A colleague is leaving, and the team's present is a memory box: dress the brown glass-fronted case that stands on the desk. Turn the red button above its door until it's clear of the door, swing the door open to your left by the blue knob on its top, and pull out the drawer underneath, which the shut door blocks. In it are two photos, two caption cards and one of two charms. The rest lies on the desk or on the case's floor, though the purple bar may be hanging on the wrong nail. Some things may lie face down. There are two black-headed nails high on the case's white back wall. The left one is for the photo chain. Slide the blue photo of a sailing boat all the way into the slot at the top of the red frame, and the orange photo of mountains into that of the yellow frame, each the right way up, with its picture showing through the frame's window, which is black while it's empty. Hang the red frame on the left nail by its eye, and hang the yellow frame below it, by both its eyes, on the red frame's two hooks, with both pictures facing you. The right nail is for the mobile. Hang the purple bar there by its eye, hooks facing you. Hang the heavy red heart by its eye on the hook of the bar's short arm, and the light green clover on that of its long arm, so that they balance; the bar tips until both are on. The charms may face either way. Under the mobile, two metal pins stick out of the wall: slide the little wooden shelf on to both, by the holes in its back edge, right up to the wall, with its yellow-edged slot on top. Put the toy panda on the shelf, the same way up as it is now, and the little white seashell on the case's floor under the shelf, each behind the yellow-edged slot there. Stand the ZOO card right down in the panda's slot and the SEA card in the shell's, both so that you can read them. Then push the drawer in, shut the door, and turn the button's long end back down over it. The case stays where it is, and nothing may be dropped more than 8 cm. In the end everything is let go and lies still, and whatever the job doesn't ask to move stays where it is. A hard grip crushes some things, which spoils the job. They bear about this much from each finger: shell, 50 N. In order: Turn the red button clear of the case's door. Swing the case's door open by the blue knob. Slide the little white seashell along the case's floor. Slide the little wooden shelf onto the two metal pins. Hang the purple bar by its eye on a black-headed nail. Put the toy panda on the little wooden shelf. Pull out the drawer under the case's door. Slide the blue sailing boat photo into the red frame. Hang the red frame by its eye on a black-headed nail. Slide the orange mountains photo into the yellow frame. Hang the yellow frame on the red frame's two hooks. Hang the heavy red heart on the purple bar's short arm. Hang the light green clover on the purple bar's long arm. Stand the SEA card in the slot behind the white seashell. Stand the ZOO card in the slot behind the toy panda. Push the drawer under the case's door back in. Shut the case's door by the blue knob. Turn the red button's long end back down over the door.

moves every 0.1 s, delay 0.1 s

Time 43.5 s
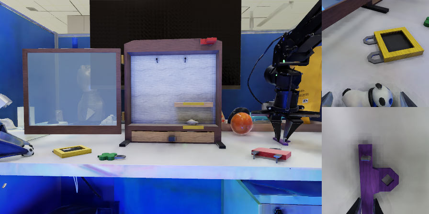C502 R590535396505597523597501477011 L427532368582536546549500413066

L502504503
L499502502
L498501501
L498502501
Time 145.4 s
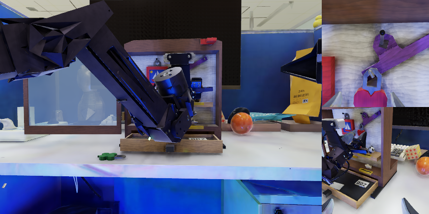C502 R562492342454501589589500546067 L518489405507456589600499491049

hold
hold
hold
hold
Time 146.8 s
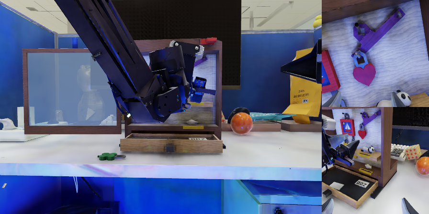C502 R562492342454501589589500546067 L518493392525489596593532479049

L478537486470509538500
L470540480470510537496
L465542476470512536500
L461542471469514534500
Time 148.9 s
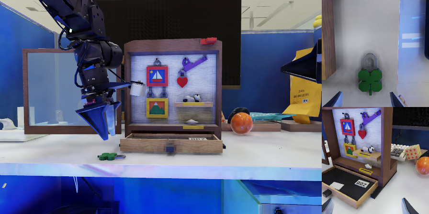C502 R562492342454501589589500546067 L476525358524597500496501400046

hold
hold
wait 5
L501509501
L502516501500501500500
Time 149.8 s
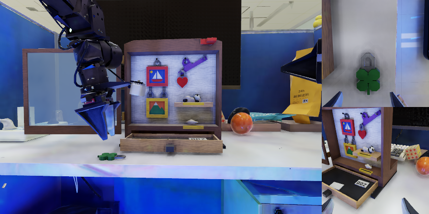C502 R562492342454501589589500546067 L476525357524597500496501400046

L502519502500502501500
L502514501
L501513501
L502513501
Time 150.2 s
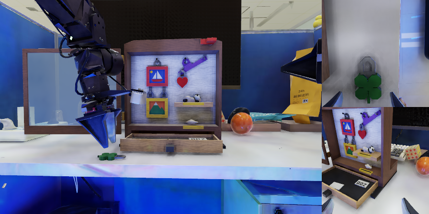C502 R562492342454501589589500546067 L477529358524597500495501400046

L501514500
L501513500
L501510501
L501511500
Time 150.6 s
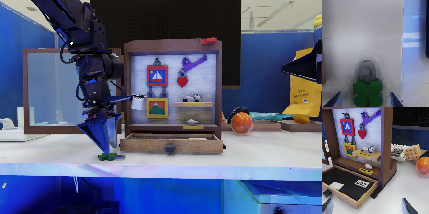C502 R562492342454501589589500546067 L477532358524597500494501400046

L501512500
L501512500
L500509500
L500507500
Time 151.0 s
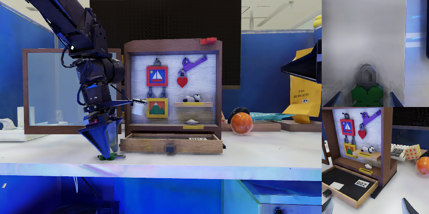C502 R562492342454501589589500546067 L477534358524597500494501400046

L500506500
L500505500
L500505499
L500505499
L500504500
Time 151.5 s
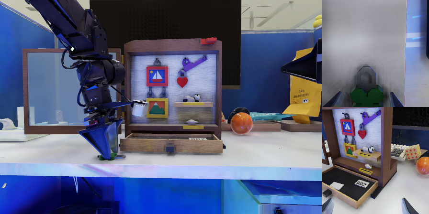C502 R562492342454501589589500546067 L478535358524597499494501400046

L499503500
hold
hold
L499501500500501500460
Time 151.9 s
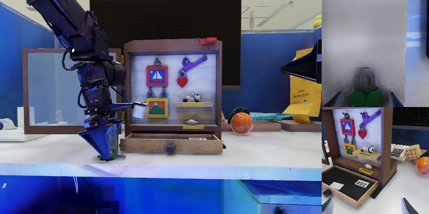C502 R562492342454501589589500546067 L477535358524597499494501400046

L499501500500501500460
L499501501500500500469
L499500501500500500470
L499500501500500500470
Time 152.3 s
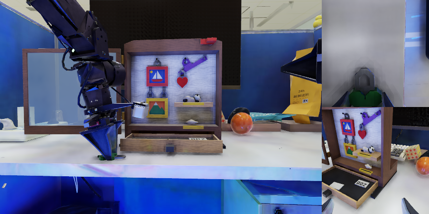C502 R562492342454501589589500546067 L478535357524597499493500400031

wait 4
L500486500
L499472500
L506464502506495501490
L513462503512491503490
L531463514523482500490
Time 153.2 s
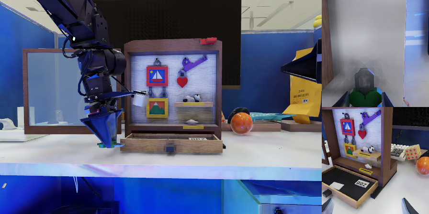C502 R562492342454501589589500546067 L479526359521598507497508400031

L543466523531475496490
L548463531534473488490
L547460534533475482490
L545456534531477477490
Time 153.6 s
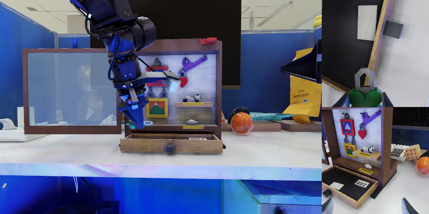C502 R562492342454501589589500546067 L497516367521584549526544414031

L544453532529479474490
L546450529528482470490
L546451526527484467490
L543452523526485464490
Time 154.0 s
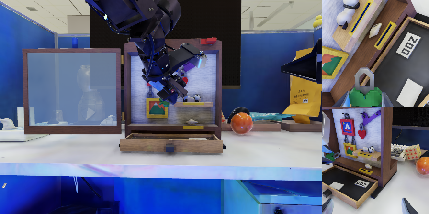C502 R562492342454501589589500546067 L514501378529553580560555442031

L542448521526486461490
L538447517527488457490
L533447513528490454490
L522455506528492453490
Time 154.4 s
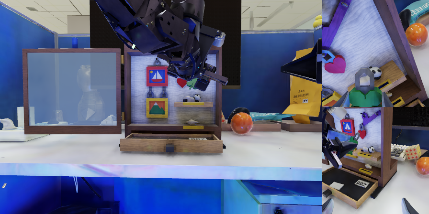C502 R562492342454501589589500546067 L530488386530509595589533469031

L513462500528493453490
L505471504518496469490
L501479508508499485490
L500481509504501493490
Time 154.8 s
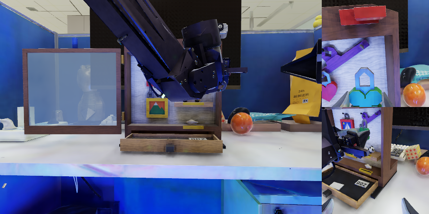C502 R562492342454501589589500546067 L535481388521478595598503479031

L499489509502501496490
L502495506
L503494503
L503492500
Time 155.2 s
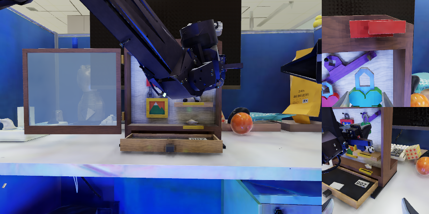C502 R562492342454501589589500546067 L533480391519477595598501481031

L502492499
L502493499
L502492499
L502493499
L501494499
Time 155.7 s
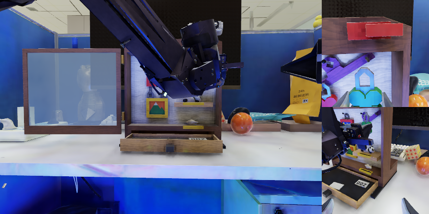C502 R562492342454501589589500546067 L534480391520477595598500480031

L500495499
L500495499
L500496500
L500496500
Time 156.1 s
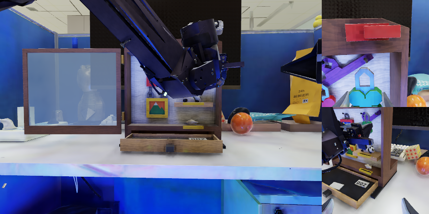C502 R562492342454501589589500546067 L534479391520476595598500479031

L500497499
hold
hold
hold
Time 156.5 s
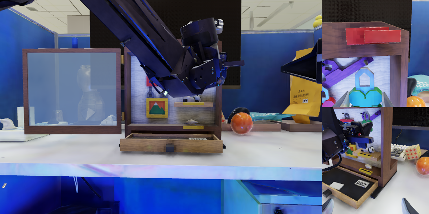C502 R562492342454501589589500546067 L534479391520476595598500479031

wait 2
L501499506
L502499511
L502502514
L502510510498500503490
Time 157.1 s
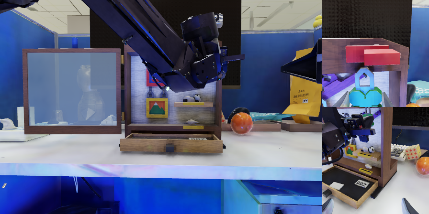C502 R562492342454501589589500546067 L535475393520474594598498479031

L502510509498500503490
L502510512498501503490
L503510514498502504490
L503510516498502505490
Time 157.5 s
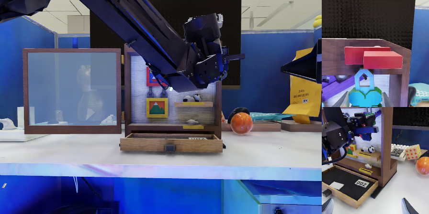C502 R562492342454501589589500546067 L535475394518474595598495480031

L503510516499502505490
L502510514499502505490
L502511511498502505490
L500510510498502504490
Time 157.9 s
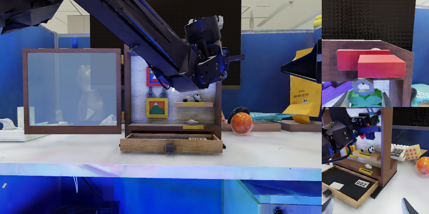C502 R562492342454501589589500546067 L537475396519474595598497479031

L498508509499501503490
L497507508499501503490
L497507508499501503490
L497507508
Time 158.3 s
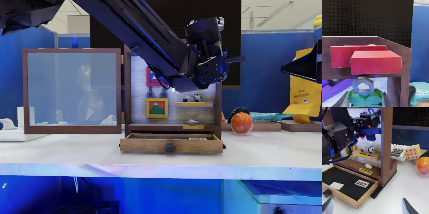C502 R562492342454501589589500546067 L537476396520474594598497478031

L497507508
L496507508
L496514507
L496520506
L496521504
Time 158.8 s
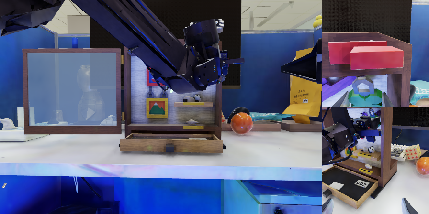C502 R562492342454501589589500546067 L535478398521475595598499478031

L500518504
L502515504
L501513505
L500511506
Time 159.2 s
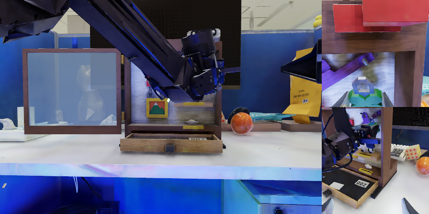C502 R562492342454501589589500546067 L535482399521475595598499478031

L500512507
L500512507
L501510504
L501508502
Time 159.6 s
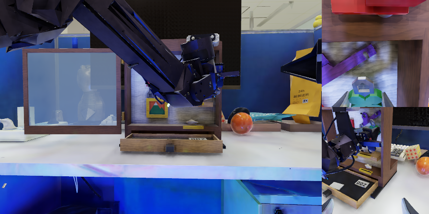C502 R562492342454501589589500546067 L535484401521475595598499479031

L501506502
L501507502
L501507502
L501508502
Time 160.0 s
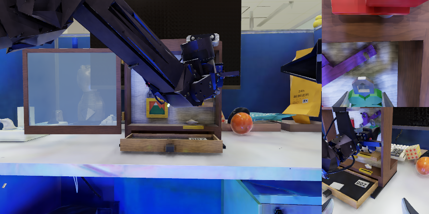C502 R562492342454501589589500546067 L535484401521475595598499478031

L500506501
L500502501
hold
hold
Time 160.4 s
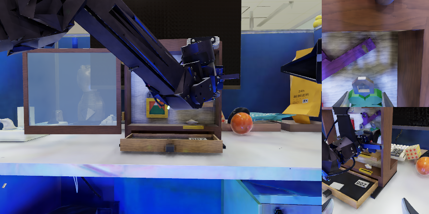C502 R562492342454501589589500546067 L535485401521476595598500478031

L500501503500500500506
L500501506
L500501507
L501501508
L502501508
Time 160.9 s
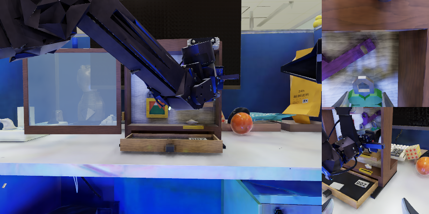C502 R562492342454501589589500546067 L536485403520475595598499479031

L500500500500500500500
L500500500
hold
L499494501
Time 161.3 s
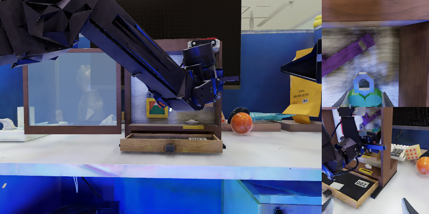C502 R562492342454501589589500546067 L536486403520476595598500479031

L499496500
L499496500
L499496500
L499496502
L499496504
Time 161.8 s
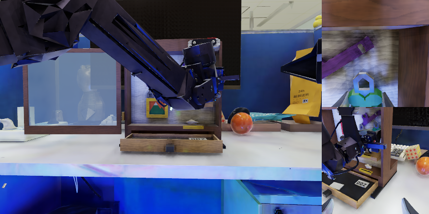C502 R562492342454501589589500546067 L536486403520476595598500479031

L500497506
L499497507
L498498506
L498499504
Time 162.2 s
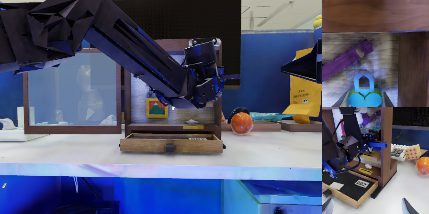C502 R562492342454501589589500546067 L537485405519475595598499480031

L500500500
hold
hold
hold
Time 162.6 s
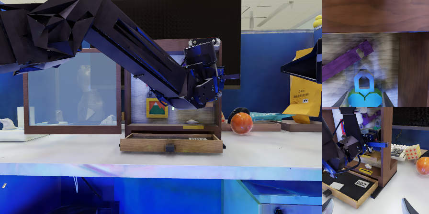C502 R562492342454501589589500546067 L537485404520475595598499479031

hold
hold
hold
hold
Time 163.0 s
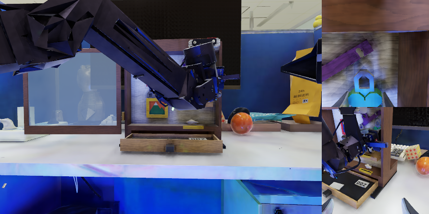C502 R562492342454501589589500546067 L537485404520475595598499479031

L498497494499500501490
L496495489
L497490490
L499483491
L500484491
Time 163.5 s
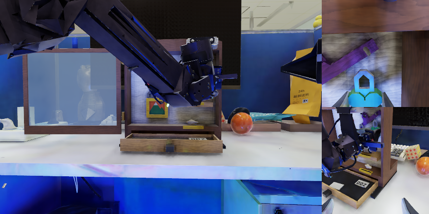C502 R562492342454501589589500546067 L535484403521477595598501478031

L500482493
L499480496
L500487497
L500492498
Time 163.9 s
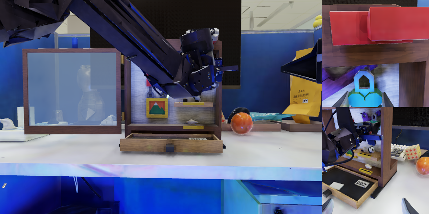C502 R562492342454501589589500546067 L535479402521476595598500478031

L500495498
L500496498
L500495497
L500495497
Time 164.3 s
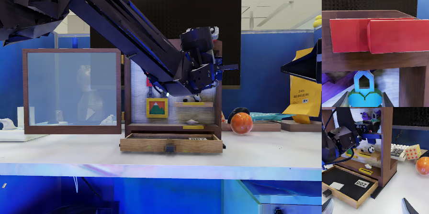C502 R562492342454501589589500546067 L535479402521477595598500479031

L500495498
L500495498
L499497499
hold
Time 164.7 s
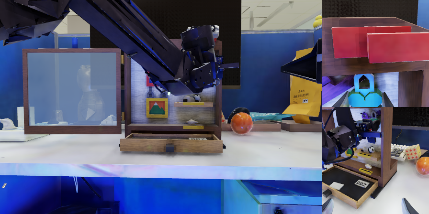C502 R562492342454501589589500546067 L535478401520476595598499479031

hold
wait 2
L502500499
L504500498
L504500498
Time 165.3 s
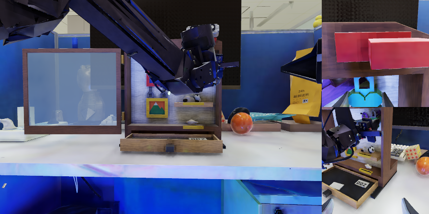C502 R562492342454501589589500546067 L535477401520475595598499479031

L502502499
L501503501
L501503501
L501503501
L501503501
L500503501
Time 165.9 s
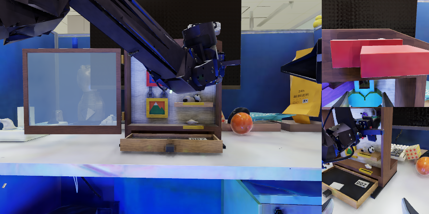C502 R562492342454501589589500546067 L536477400520475595598499479031

L500503501
L500502501
L500502501
L500502501
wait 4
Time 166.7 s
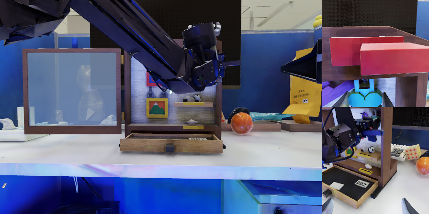C502 R562492342454501589589500546067 L536477400520476595598499479031

hold
L501501503
L501501506
L501502507
L500501507
L500501506
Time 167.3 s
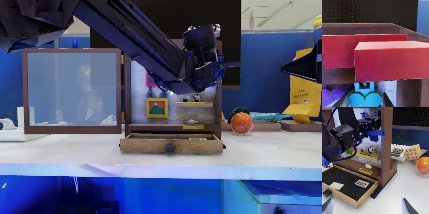C502 R562492342454501589589500546067 L536478403520476595598499479031

L501503503
L502506501
L501506501
L500505501
